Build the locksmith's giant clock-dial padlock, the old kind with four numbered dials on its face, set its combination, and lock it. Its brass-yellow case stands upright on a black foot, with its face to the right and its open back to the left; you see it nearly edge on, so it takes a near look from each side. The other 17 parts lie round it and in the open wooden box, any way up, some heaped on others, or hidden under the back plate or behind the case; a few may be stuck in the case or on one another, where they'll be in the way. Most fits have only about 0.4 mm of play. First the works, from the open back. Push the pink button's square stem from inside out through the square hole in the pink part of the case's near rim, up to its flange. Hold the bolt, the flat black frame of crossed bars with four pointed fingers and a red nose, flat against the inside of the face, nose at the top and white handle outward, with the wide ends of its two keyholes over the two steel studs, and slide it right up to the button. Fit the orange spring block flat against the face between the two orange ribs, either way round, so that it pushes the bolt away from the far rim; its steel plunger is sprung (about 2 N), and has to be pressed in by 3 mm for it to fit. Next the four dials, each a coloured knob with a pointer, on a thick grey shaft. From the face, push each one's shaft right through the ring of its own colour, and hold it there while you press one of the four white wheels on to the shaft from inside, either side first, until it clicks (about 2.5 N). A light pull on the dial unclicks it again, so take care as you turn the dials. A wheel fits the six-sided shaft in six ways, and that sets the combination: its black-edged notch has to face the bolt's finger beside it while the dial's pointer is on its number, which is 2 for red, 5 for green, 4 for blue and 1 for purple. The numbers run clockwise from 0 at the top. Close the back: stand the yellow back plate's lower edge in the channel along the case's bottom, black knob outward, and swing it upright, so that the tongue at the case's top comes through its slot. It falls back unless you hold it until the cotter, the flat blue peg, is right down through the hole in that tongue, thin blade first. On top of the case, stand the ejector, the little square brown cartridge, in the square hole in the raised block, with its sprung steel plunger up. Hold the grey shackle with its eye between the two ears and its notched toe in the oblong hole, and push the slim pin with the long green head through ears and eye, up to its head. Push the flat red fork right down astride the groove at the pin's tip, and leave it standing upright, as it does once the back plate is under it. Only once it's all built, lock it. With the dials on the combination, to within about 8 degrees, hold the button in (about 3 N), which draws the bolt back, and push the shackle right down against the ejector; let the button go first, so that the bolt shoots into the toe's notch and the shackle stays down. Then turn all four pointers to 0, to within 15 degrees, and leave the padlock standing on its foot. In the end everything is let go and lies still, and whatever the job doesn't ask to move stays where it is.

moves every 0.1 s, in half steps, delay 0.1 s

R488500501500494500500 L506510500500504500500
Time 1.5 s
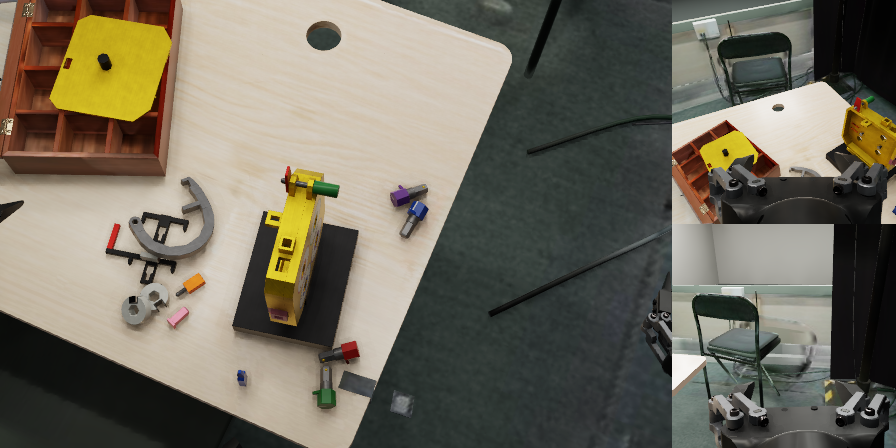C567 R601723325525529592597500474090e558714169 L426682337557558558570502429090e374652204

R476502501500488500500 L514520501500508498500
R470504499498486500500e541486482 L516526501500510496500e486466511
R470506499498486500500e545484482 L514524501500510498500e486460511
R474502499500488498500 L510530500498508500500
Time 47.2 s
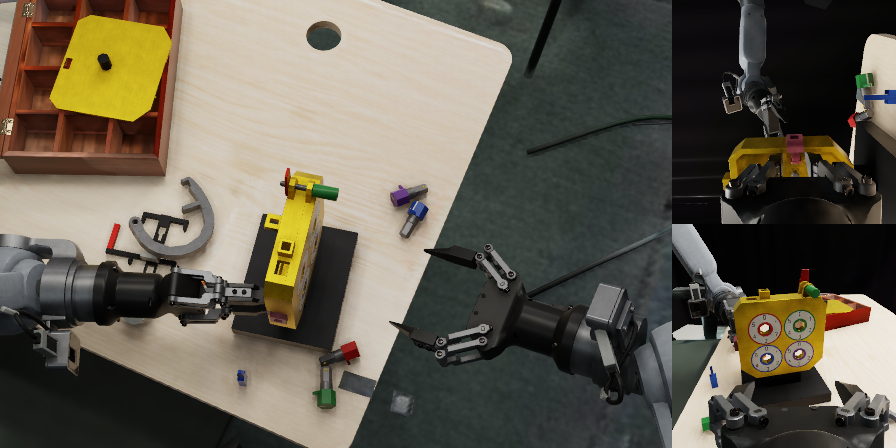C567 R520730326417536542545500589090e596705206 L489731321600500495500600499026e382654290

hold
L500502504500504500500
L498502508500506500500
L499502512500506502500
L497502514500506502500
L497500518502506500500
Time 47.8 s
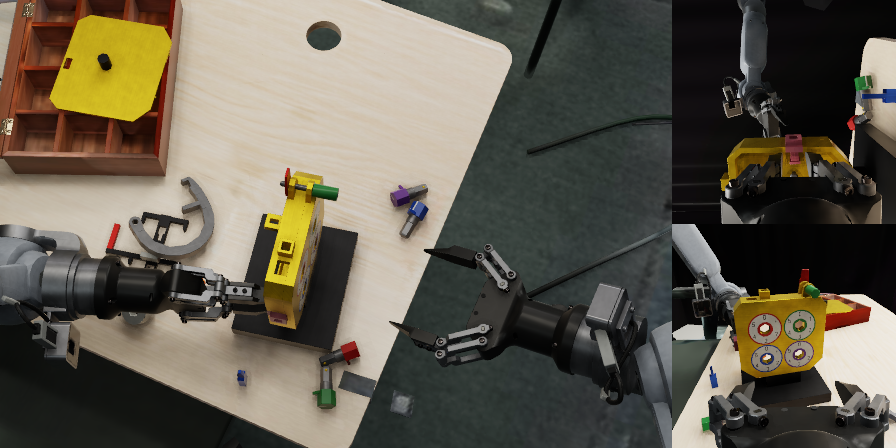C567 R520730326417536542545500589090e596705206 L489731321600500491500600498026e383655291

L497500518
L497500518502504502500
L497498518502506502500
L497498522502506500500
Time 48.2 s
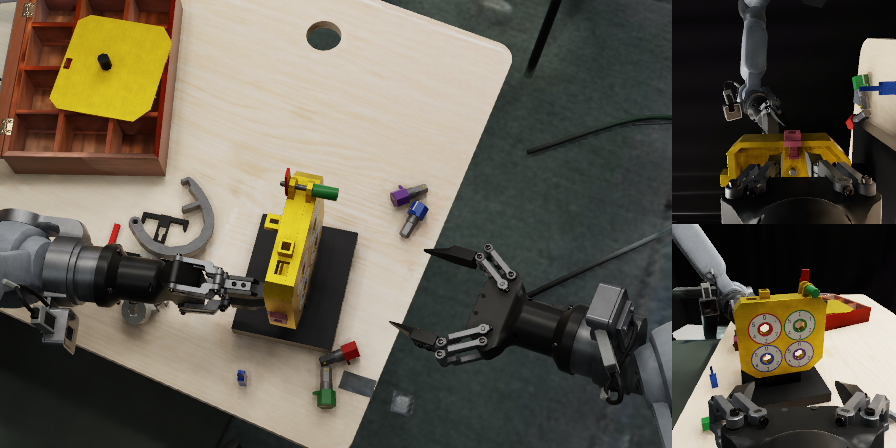C567 R520730326417536542545500589090e596705206 L488731322599500486499600499026e384656292

L497500520502504500500
L497500520502504502500
L497498516502504502500
L499498514
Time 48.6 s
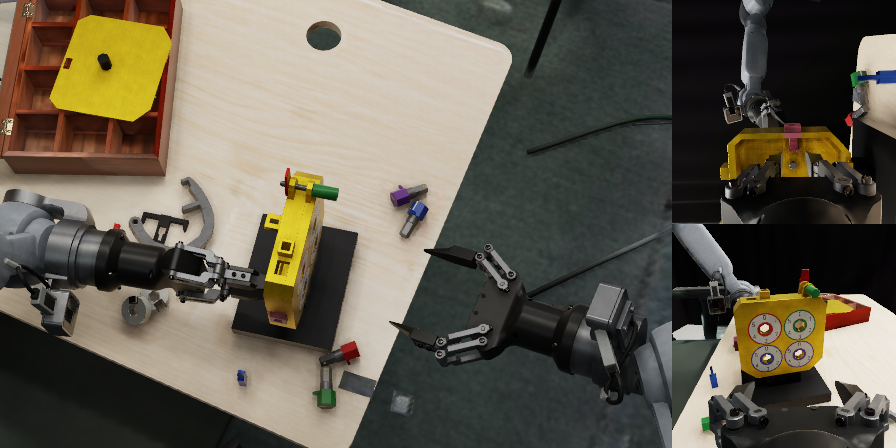C567 R520730326417536542545500589090e596705206 L488731324598501481499600499026e386657294

L498500510
L498500508
L498500508
L498498508
L498498508
L500498506
L500500506
L498500506
L498500506
L498498504
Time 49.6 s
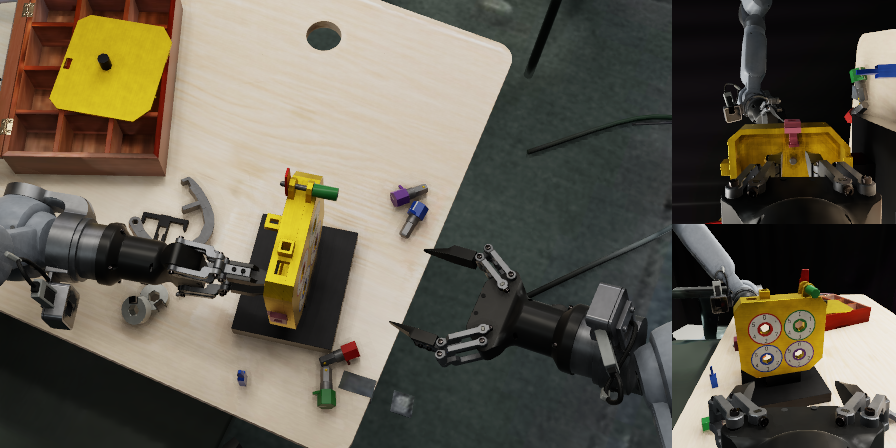C567 R520730326417536542545500589090e596705206 L488731325598501481499600499026e386658295

L500498504
L500498504
L500498504
L500498504
L500498504
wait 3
L500500500500500500473
L500500500500500500473
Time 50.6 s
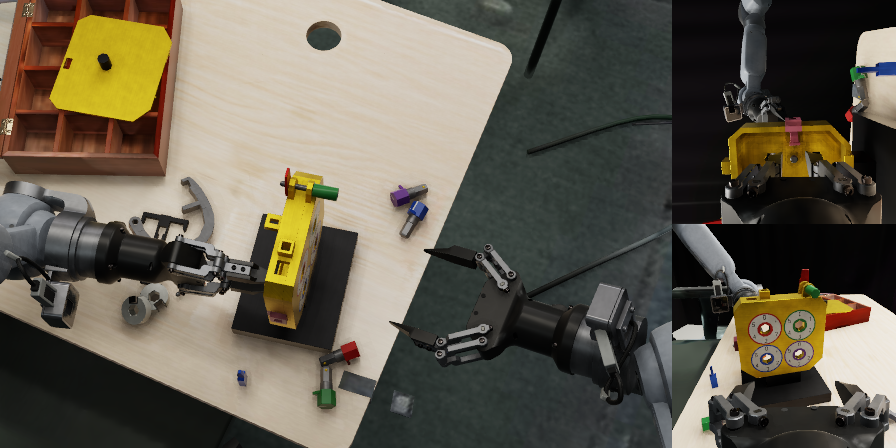C567 R520730326417536542545500589090e596705206 L488731326598501481499600500022e386657295

L500500500500500500483
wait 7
L502500498
L506500496
L508500494
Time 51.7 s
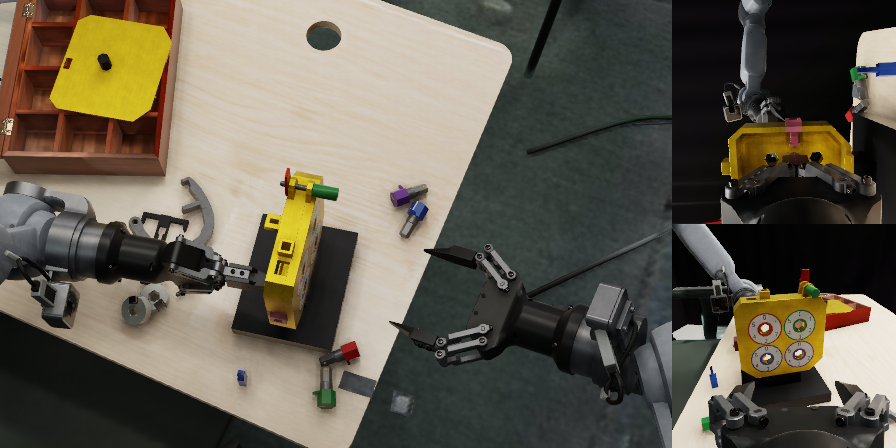C567 R520730326417536542545500589090e596705206 L488731325598501481499600500000e386657295

L506500494
L502500492
L500502490
L500502492
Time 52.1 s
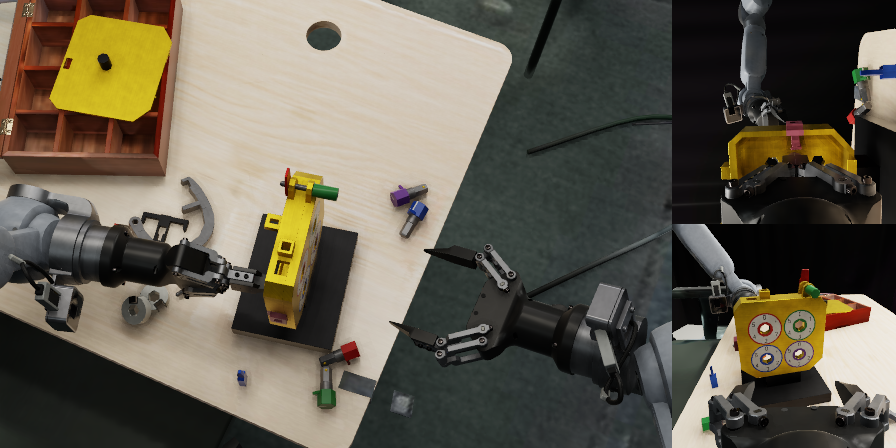C567 R520730326417536542545500589090e596705206 L489730324598501481499600500000e386657294

L500502490
L498502490
L498502490
L498504490
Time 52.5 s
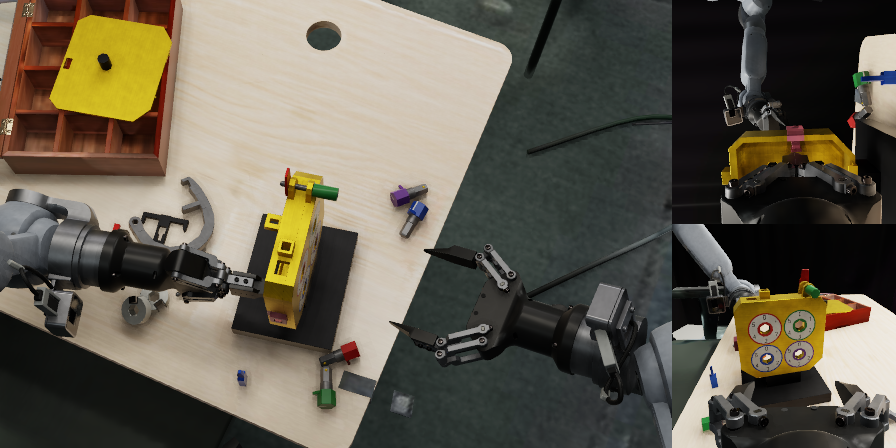C567 R520730326417536542545500589090e596705206 L489730323598501481499600500000e385657294

L495504488
L496504490
L498502490
L497502488
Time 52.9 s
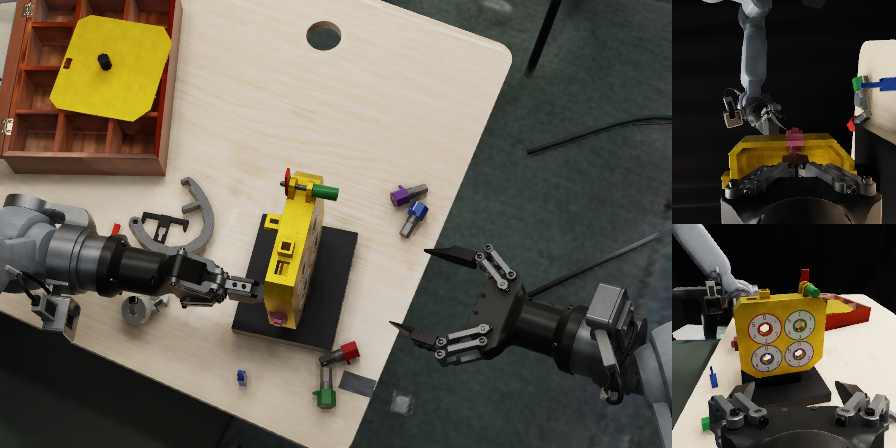C567 R520730326417536542545500589090e596705206 L489730321598501481499600500000e385656293

L498502490
L498504490
L498504490
L498504490
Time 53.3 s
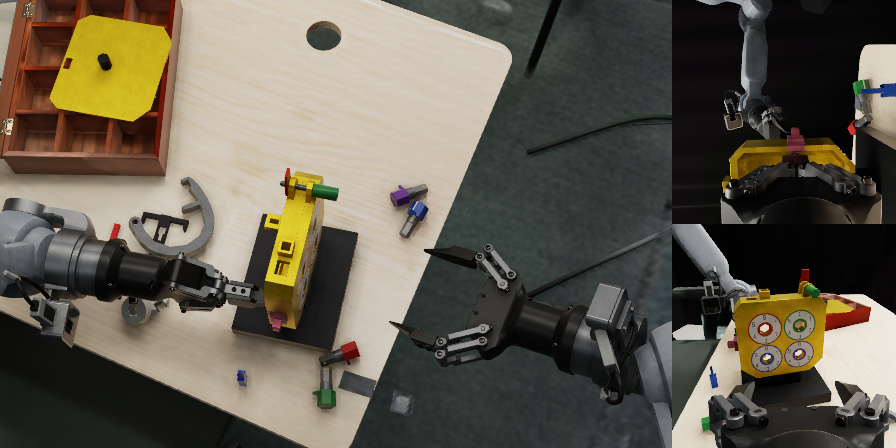C567 R520730326417536542545500589090e596705206 L489730320598501481499600500000e384656293

L498504490
L498504490
L498504490
L500500500500500500500
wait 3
L488500505
L478500509
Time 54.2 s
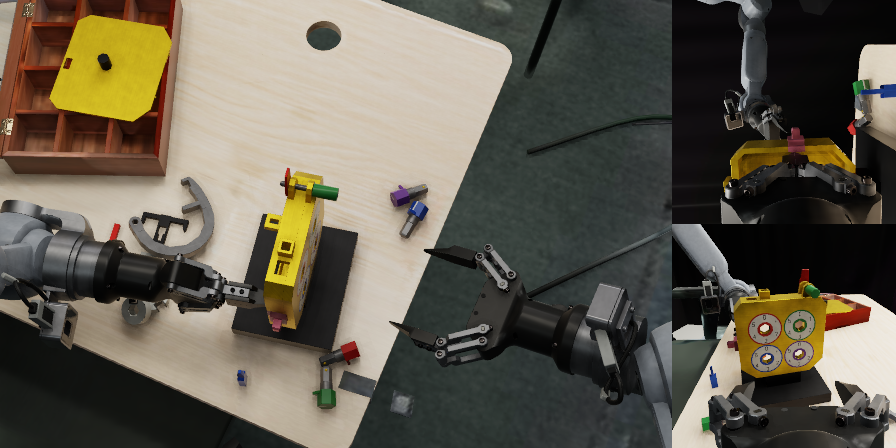C567 R520730326417536542545500589090e596705206 L488730320598501482499600500000e384655293

L470502511
L473502515
L473504517504498510500
L473506521507500520500
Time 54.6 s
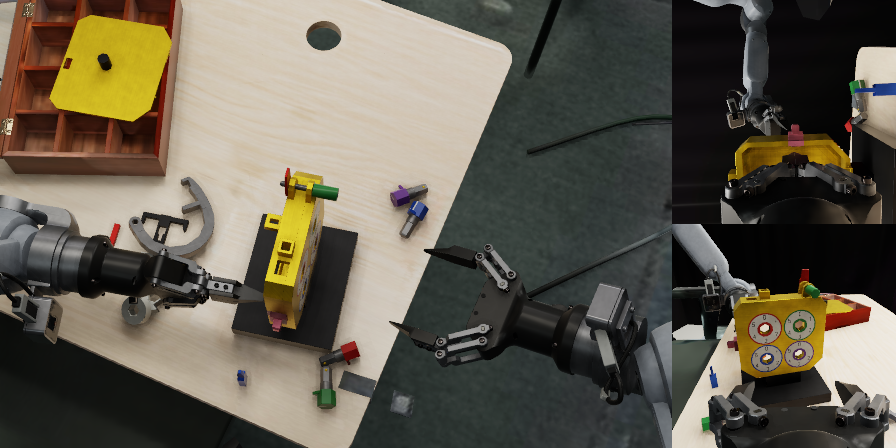C567 R520730326417536542545500589090e596705206 L483731322598504482497600501000e383654292

L483500515505500514500
L493498516507500518500
L489506517509500530500
L485498527514498533528
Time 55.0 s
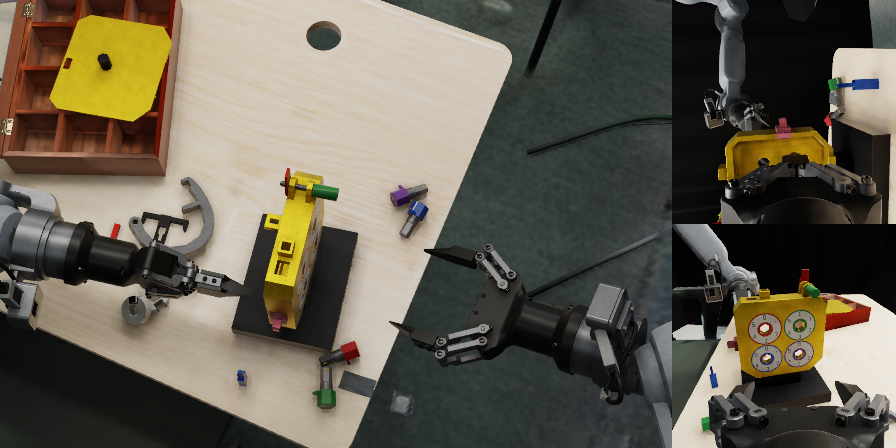C567 R520730326417536542545500589090e596705206 L479733324597518482482598504000e380648290

L489496523512500534528
L493496520512500534523
L493496524514500533507
L493498522511502532500
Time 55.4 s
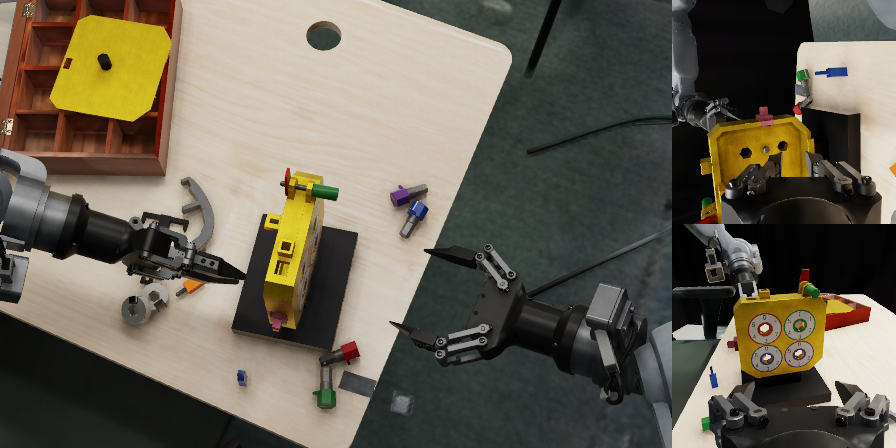C567 R520730326417536542545500589090e596705206 L476735329588545485457589512027e375639285

L493498524511502532500
L493498524514500533500
L495498522514500533500
L495498520512502534500
